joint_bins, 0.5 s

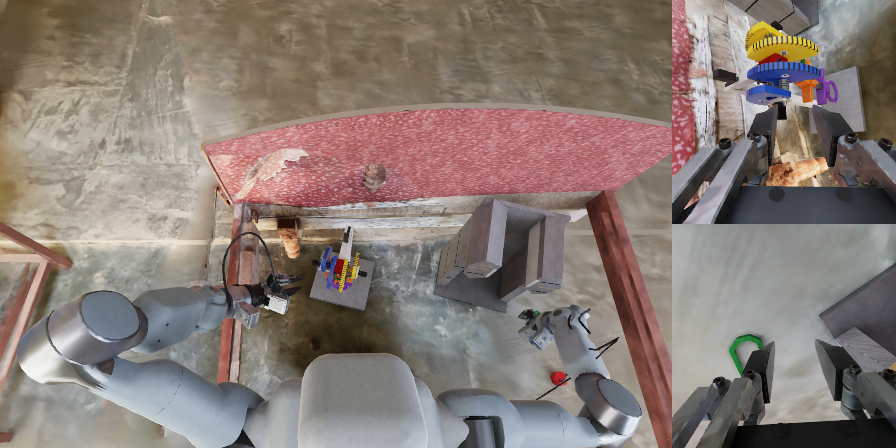R joints -60 17 -11 60 -59 34 -12, 304 -663 85, 23 -3 -97, 72 68 15, 37. L joints 87 59 -13 -134 -28 -24 -22, 351 127 465, 38 -66 -65, -72 24 -66, 30. Camera 53 30 1549, 40 -1 -91, -1 -100 0

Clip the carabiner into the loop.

141 133 108 107 96 111 146 94 128 128 128 128 128 128 128 77
